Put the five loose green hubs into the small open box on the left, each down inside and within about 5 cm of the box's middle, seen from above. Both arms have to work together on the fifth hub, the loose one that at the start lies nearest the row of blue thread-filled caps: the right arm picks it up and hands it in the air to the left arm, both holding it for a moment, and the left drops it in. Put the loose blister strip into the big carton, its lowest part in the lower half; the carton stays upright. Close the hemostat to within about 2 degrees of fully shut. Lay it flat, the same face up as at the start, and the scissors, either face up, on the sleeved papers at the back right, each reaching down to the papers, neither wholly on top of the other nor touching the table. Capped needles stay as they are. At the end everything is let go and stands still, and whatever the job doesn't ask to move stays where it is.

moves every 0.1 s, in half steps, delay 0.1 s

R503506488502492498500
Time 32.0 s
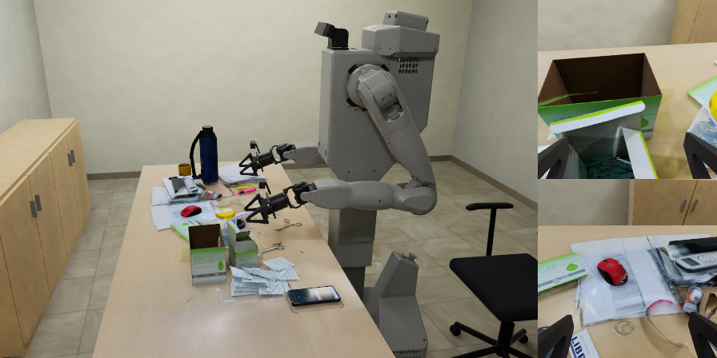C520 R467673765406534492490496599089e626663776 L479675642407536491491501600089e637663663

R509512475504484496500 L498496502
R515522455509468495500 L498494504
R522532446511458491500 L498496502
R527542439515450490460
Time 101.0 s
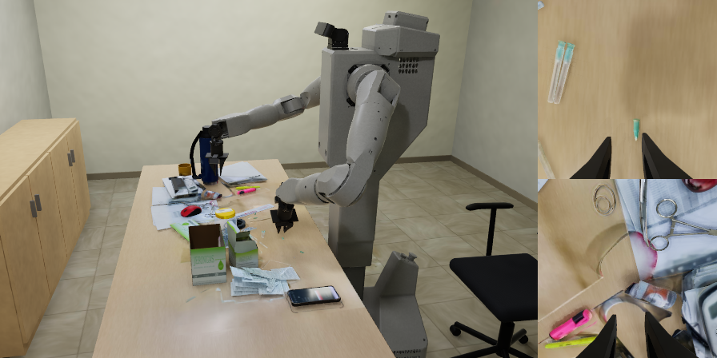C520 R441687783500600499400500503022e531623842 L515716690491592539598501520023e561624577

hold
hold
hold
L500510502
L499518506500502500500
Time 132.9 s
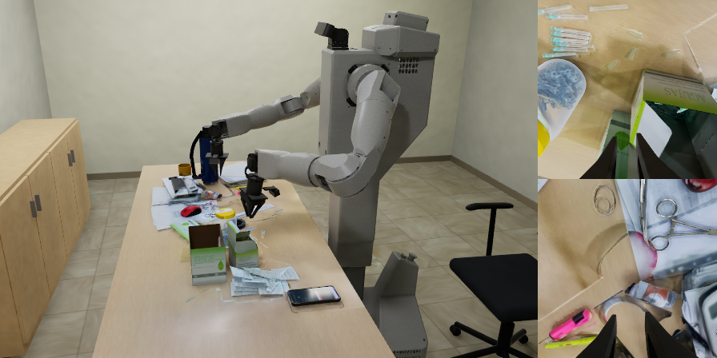C520 R441687783500600499400500503022e531623842 L483684658486599502553510416015e558617573

L499520580509480493500
L498520612513472491500
L499528639515468488500
L501528653518470486500
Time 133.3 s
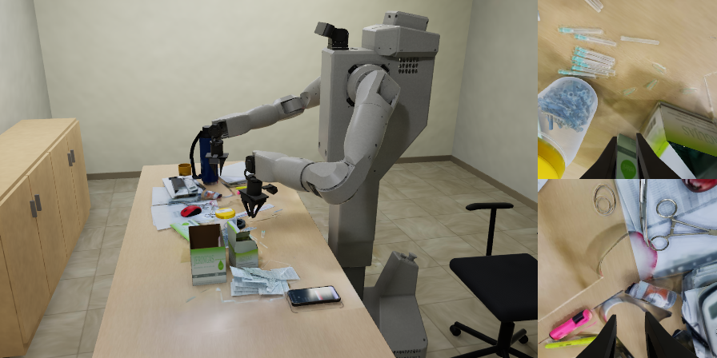C520 R441687783500600499400500503022e531623842 L484690673492600505567509427015e552626582

L500528649516466486500e458578604
L498528647516464486500e466576609
L502530651518464486500e472572614
L505530655518464486500e477570618
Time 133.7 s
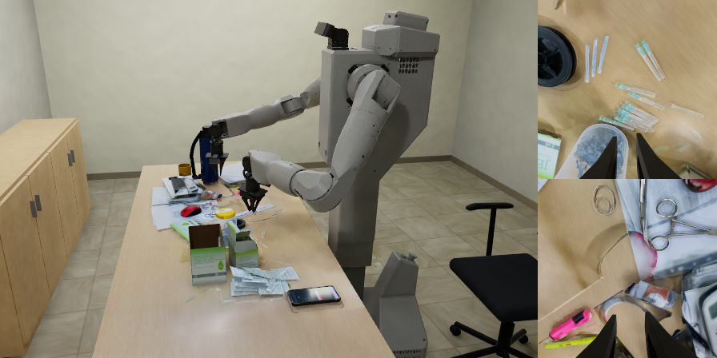C520 R441687783500600499400500503022e531623842 L484695698498599514582510444015e545639600

L503530657518464486500e485566623
L501528657516464486500e494566628
L501528653516464486500e504564633
L503528653516464486500e515562638
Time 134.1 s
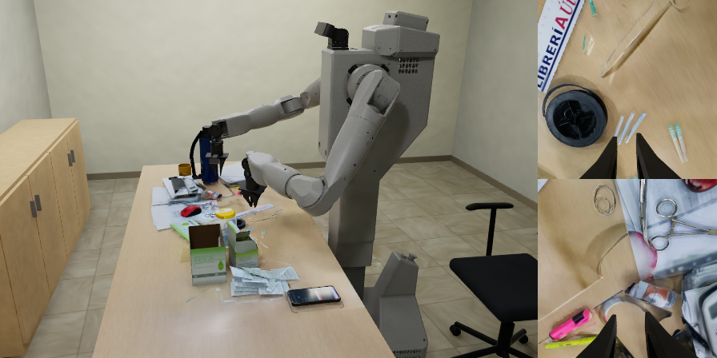C520 R441687783500600499400500503022e531623842 L484701726503597525594506468015e543652623

L505534639515468488500e524554631
L506538627513472489500e531548624
L506546589509482491500e534538596
L508550557505490492500
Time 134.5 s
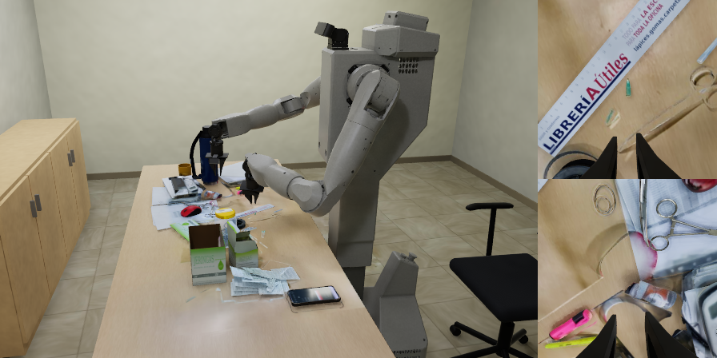C520 R441687783500600499400500503022e531623842 L484707747503595533599502484015e547660641

L502544520502496496500
L496536502
L494516495e515508512
L496504498e511506509
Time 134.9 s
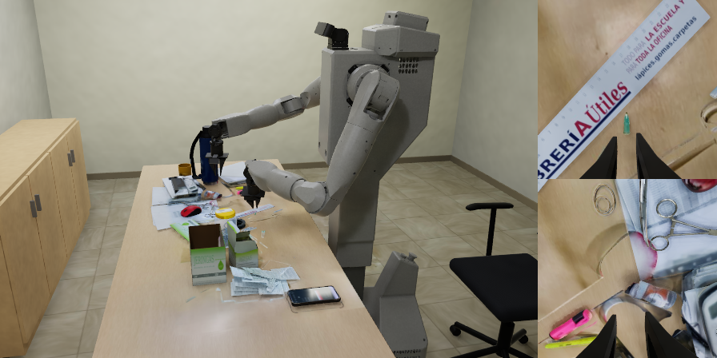C520 R441687783500600499400500503022e531623842 L484715751505594534599500487015e550663649

hold
L500498504
hold
hold
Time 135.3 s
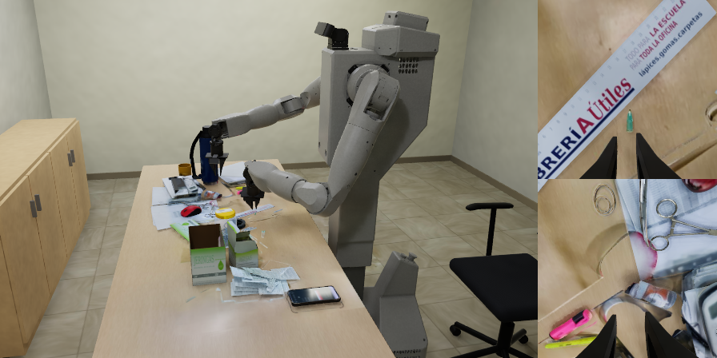C520 R441687783500600499400500503022e531623842 L484715751504594534599500488015e552663649

hold
hold
L502510502
L506520505
L506520503
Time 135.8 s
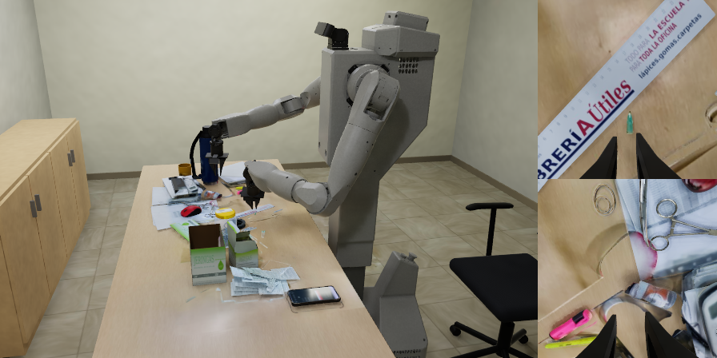C520 R441687783500600499400500503022e531623842 L484716751504594534599500488015e552664650

L506520501
L504518500e520510518
L502518502e522510520
L508514505
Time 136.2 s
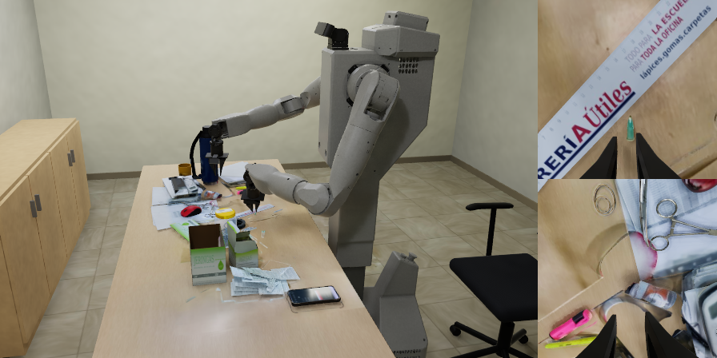C520 R441687783500600499400500503022e531623842 L484719751503594534599501488015e554664652

L508514503
L502514500
L502514498
L504508500e513506511
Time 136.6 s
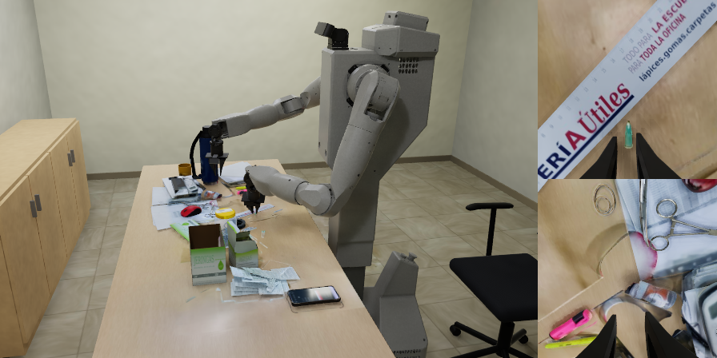C520 R441687783500600499400500503022e531623842 L485722752504594534599500488015e556665654

L502504500e513506511
hold
L504502502
hold
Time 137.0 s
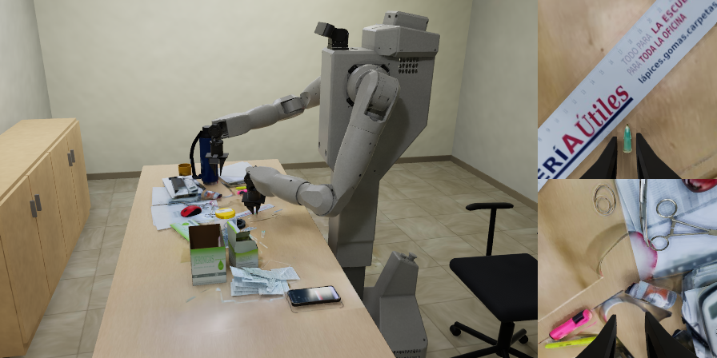C520 R441687783500600499400500503022e531623842 L485722752504594534599500487015e557666655

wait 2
L500502500
L500502500498500500495
L500502500498500500495
L500500500500500502495
L498500500500500502495
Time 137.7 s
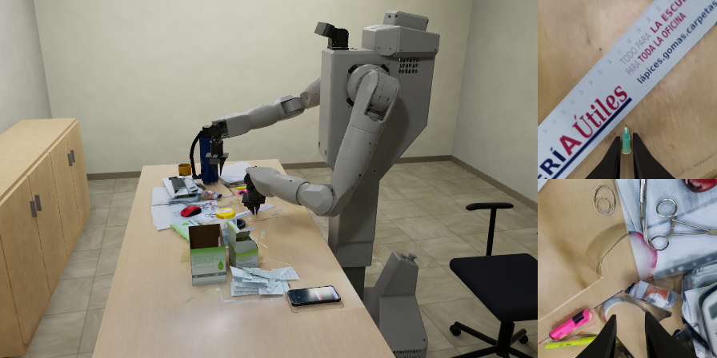C520 R441687783500600499400500503022e531623842 L485723752504594534599500487009e557666655

L500500498500500500495
L500502498500500500495
hold
hold
L500500500500500500506
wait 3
L500480500
L500460500
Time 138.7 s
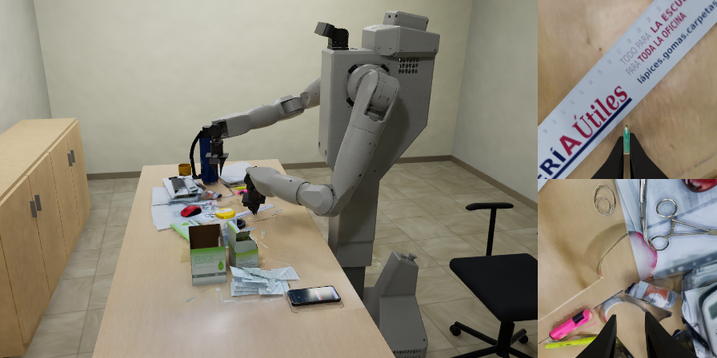C520 R441687783500600499400500503022e531623842 L485722752504594534599500487005e557666655

L499436492500502502500
L496426479498504504500
L489434451495510508500e486492458
L486448430493514509500e488490444
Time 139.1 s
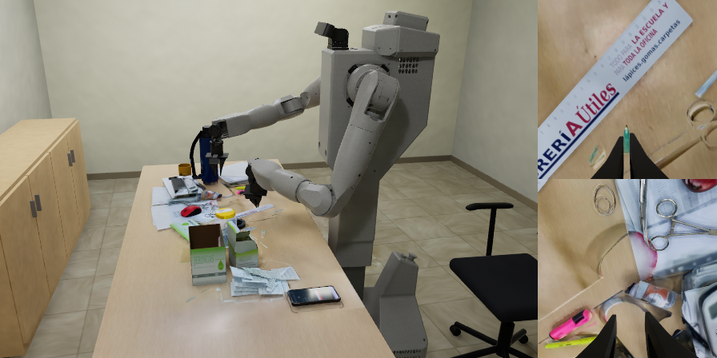C520 R441687783500600499400500503022e531623842 L487709749505594533599501484005e556665648

L489462398491522511500
L498472375487528511500
L490472356484530514500
L486468354484532514500
